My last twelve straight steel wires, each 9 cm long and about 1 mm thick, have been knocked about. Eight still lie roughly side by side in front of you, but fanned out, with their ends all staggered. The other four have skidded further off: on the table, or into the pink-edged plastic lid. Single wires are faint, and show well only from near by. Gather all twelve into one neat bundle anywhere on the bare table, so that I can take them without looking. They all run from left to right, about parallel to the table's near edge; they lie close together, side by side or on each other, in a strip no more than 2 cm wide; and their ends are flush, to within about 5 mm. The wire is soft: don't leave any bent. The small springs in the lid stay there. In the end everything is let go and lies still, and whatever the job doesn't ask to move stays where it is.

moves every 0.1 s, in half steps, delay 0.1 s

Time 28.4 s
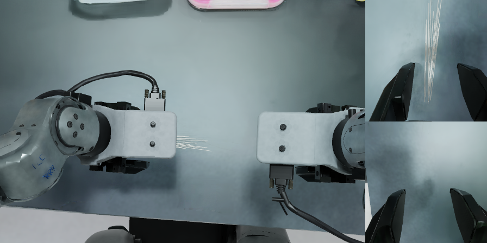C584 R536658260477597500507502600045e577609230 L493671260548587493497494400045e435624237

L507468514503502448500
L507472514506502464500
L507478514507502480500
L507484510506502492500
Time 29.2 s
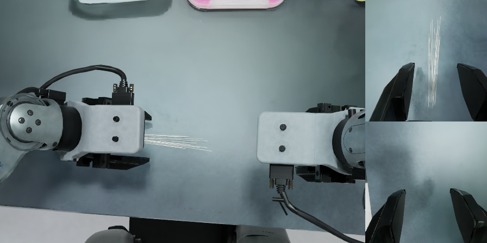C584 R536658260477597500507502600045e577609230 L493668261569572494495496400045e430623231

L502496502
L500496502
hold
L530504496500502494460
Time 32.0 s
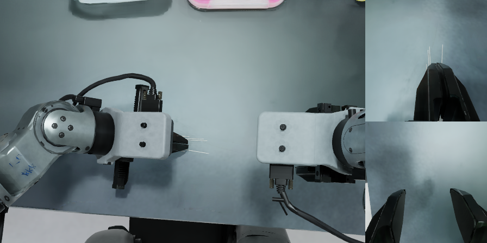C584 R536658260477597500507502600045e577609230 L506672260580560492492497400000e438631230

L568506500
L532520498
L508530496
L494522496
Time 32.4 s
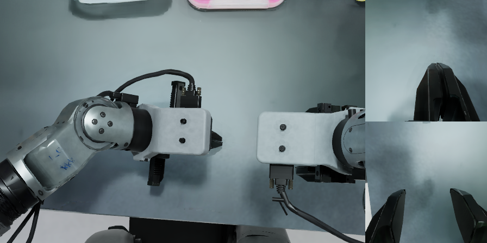C584 R536658260477597500507502600045e577609230 L515672261580560491492496400000e444634234

L490514497
L474508497
L460508500
L450508501
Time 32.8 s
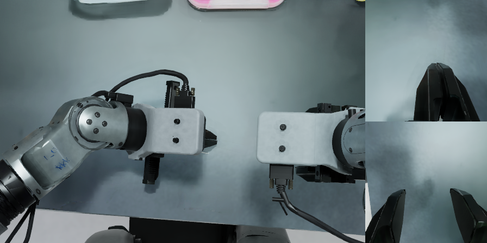C584 R536658260477597500507502600045e577609230 L512673261580559492492498400000e443633233

L448508501
L458510500
L470510498
L486510495
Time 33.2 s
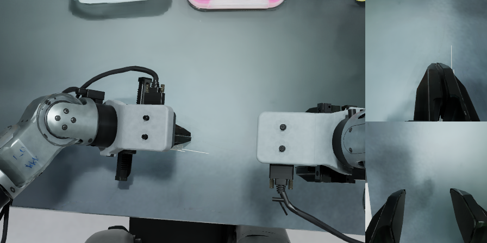C584 R536658260477597500507502600045e577609230 L505673262580559492491498400000e439631232

L490510495
L506498494
L518488493
L545488480
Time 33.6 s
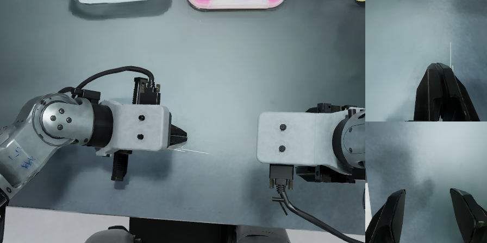C584 R536658260477597500507502600045e577609230 L504673262580560492492498400000e439631231

L566494468
L578502458
L549506471
L521514485
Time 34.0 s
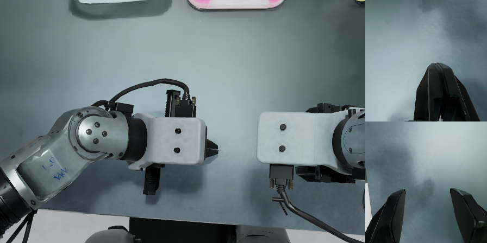C584 R536658260477597500507502600045e577609230 L515671258580559491492496400000e442633232

L504522494
L496520496
L488512495
L470508496
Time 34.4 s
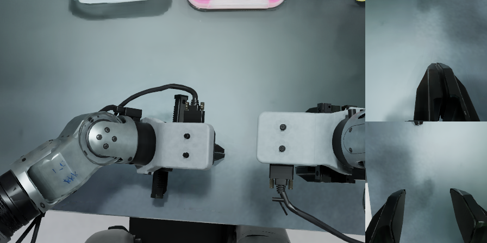C584 R536658260477597500507502600045e577609230 L516673257580559492492497400000e443634231

L454508498
L444508501
L440510501e475490479
L456508498e483494483
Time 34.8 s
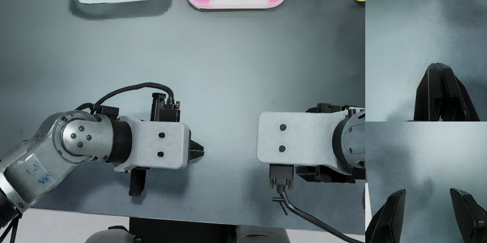C584 R536658260477597500507502600045e577609230 L508673258580559492491498400000e439632230

L468508500
L482508499
L492508496
L504496494
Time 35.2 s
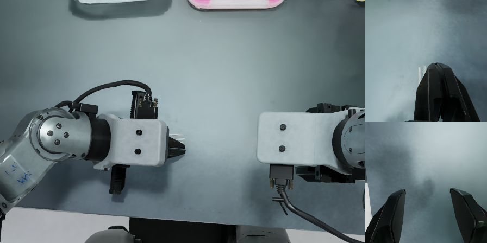C584 R536658260477597500507502600045e577609230 L504673258580559492492498400000e437631228

L512484493
L488478501499500514540
L466476508501500522540
L454480510499500526534
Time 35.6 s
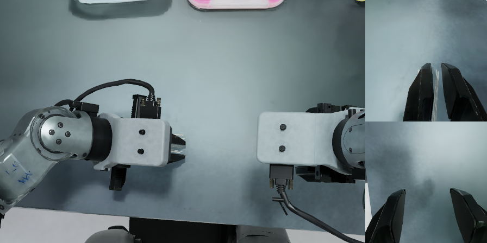C584 R536658260477597500507502600045e577609230 L502671259577563492492497400021e436630229

L474486503499500516514
L478492503499500514500
L476496503499500514500
L474498505501500514500
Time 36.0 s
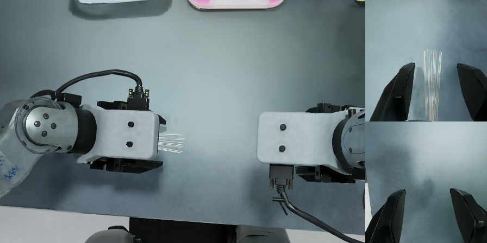C584 R536658260477597500507502600045e577609230 L496668260569572492492497400045e433626230

L478498503501500512500
L482498503501500510500
L482498505501500510500
L482500505501500510500
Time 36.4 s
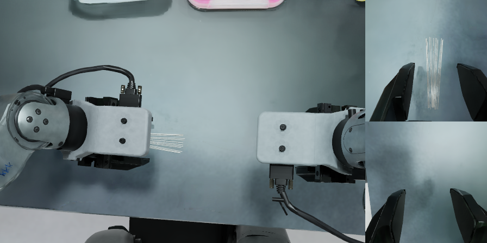C584 R536658260477597500507502600045e577609230 L493668261564576493492497400045e431623231

L482500505501500510500
L484500505500500508500
L490500503
L496502502
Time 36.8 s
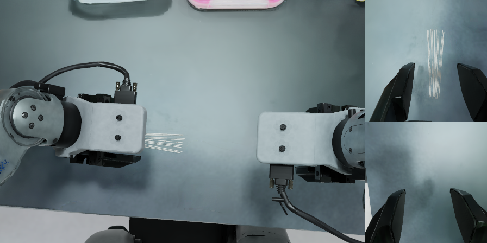C584 R536658260477597500507502600045e577609230 L490667262561579492492497400045e430622232

hold
hold
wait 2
L504506498501500512489
L510512495503500522489
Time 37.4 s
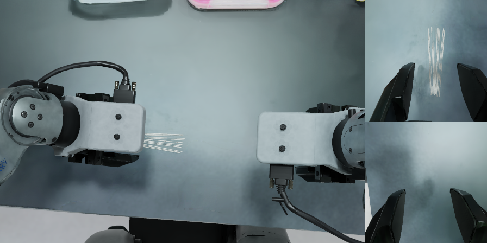C584 R536658260477597500507502600045e577609230 L490667262560580492492497400042e431622233

L512518493504502530494
L508524492502502534500
L508526494502502534500
L504528492502500536500
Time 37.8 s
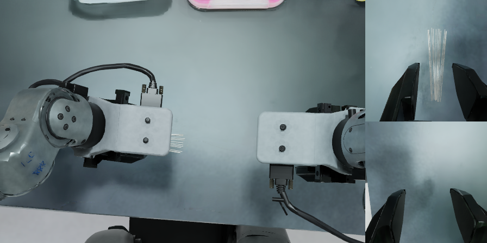C584 R536658260477597500507502600045e577609230 L493669262546589493490497401034e435623238

L498528494501500524500
L494526494501500514500
L494520498
L500510500
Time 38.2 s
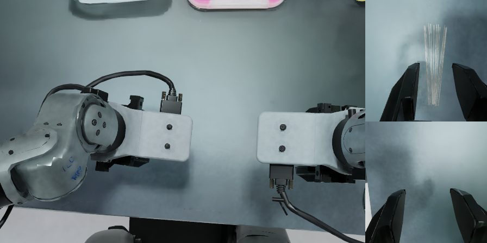C584 R536658260477597500507502600045e577609230 L493673261534594493490496401034e440624242

L502506500502500500477
L500506498500500500477
L500504496498500500488
L498504496
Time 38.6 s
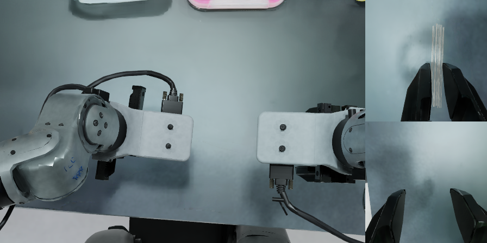C584 R536658260477597500507502600045e577609230 L493674261534594494490498401013e440625242

L498506496
L498504496
L498504496500494502500
L498504496500488502500
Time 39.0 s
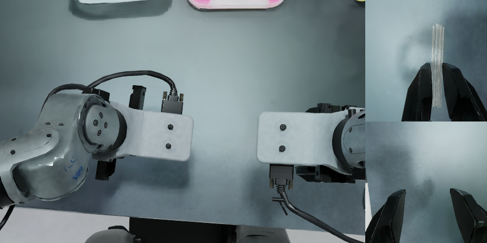C584 R536658260477597500507502600045e577609230 L493674261534594494490498401012e440625242

L498504496500488502500
L498504496498494500500
L500500496498498500505
L500496496498500500505
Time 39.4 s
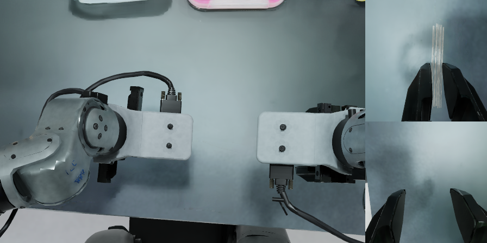C584 R536658260477597500507502600045e577609230 L493674261534594497495498400013e440626242

L498486496498500502514
L500476496498500500512
L492456500500500498524
L482442503500500498518
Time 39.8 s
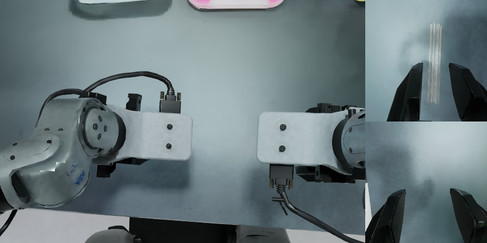C584 R536658260477597500507502600045e577609230 L493672261533594496496497400031e440625242

L476434505502500500509
L478432503
L486454501
L494476502
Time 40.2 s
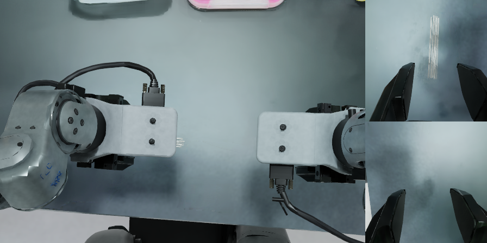C584 R536658260477597500507502600045e577609230 L488662261533594496496497400045e436620243

L504490502
L502494504
L502494504
L502494504
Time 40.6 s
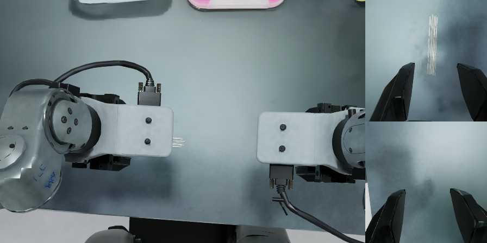C584 R536658260477597500507502600045e577609230 L488661261533594496496497400045e436619244

L502494502
hold
hold
hold
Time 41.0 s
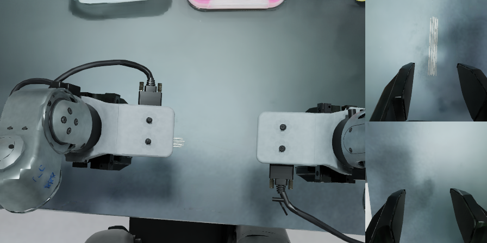C584 R536658260477597500507502600045e577609230 L488660261534594496496498400045e436619244

hold
hold
hold
hold
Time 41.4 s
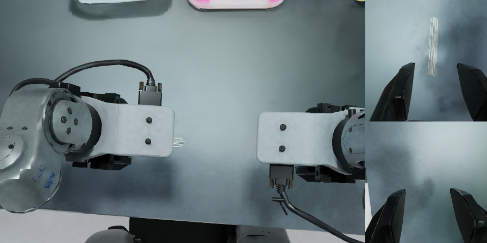C584 R536658260477597500507502600045e577609230 L488660261534594496496498400045e436619244

hold
hold
hold
hold
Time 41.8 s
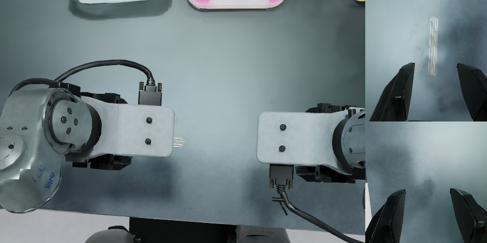C584 R536658260477597500507502600045e577609230 L488660261534594496496498400045e436619244

hold
hold
hold
hold
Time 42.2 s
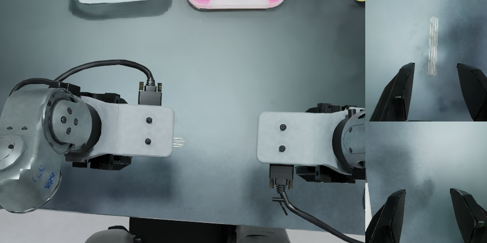C584 R536658260477597500507502600045e577609230 L488660261534594496496498400045e436619244

done
